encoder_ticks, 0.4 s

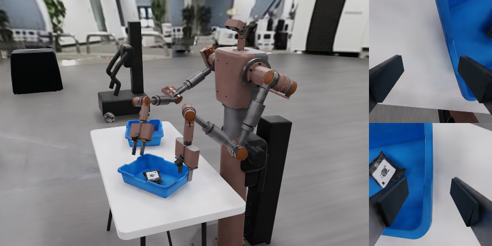R joints 154 -103 -124 -40 38 71 -1, 621 59 102, 31 44 -84, 57 -80 -21, 51. L joints -114 -89 99 -107 -10 127 -28, 477 401 120, 5 -7 -100, 24 -97 8, 68. Camera 943 1677 868, -32 -88 -34, -94 34 0
3800,876,640,1596,2479,2853,2034,51,747,1039,3171,832,1931,3490,1725,68

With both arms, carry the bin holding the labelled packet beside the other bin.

3791,873,632,1601,2471,2838,2033,50,765,1025,3143,850,1926,3435,1629,57
